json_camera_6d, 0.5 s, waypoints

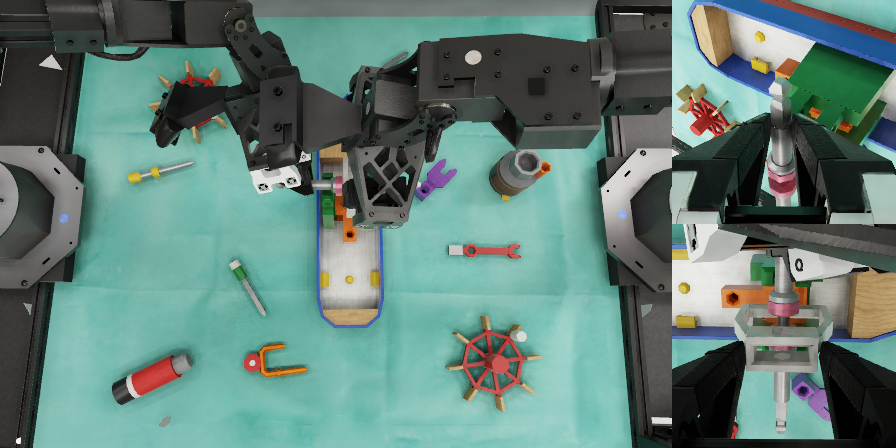R 23 -57 527, -24 20 95, -1 -98 20, 39. L -40 -52 568, 26 64 72, -1 -75 66, 11. Camera 687, -1 -19 -98
{"right": {"position": [0.023, -0.057, 0.527], "rotation": [-0.971, -0.035, -0.237, -0.014, -0.979, 0.204], "gripper": 0.039}, "left": {"position": [-0.040, -0.052, 0.568], "rotation": [-0.965, 0.182, 0.188, -0.012, -0.747, 0.664], "gripper": 0.011}}

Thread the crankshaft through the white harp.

{"right": {"position": [0.023, -0.057, 0.527], "rotation": [-0.971, -0.035, -0.237, -0.014, -0.979, 0.204], "gripper": 0.023}, "left": {"position": [-0.038, -0.051, 0.579], "rotation": [-0.963, 0.184, 0.197, -0.008, -0.751, 0.660], "gripper": 0.000}}
